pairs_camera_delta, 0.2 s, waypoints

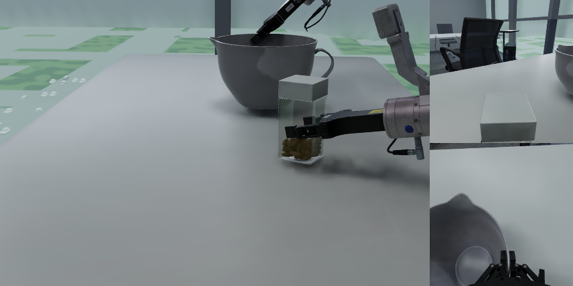R 90 -228 1354, -72 69 0, -11 -11 99, 4. L 138 -26 955, -81 7 59, 56 -25 79, 57. Camera 313, 0 -96 -29

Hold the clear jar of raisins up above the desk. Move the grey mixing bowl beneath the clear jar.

R: position x=-24 y=-6 z=-35 rotation rx=+0.1 ry=-4.1 rz=-1.5 grip=-4 | L: position x=-14 y=-42 z=-12 rotation rx=-4.7 ry=-1.8 rz=+4.2 grip=-41
